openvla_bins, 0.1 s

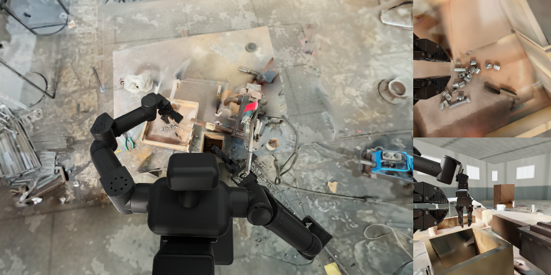R 42 60 1079, -66 -66 37, 10 41 91, 10. L -240 -114 1293, -1 31 95, -60 76 -25, 26. Camera 1254, 1 -30 -95

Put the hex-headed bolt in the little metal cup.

127 127 128 129 127 128 22 128 129 129 128 128 128 62
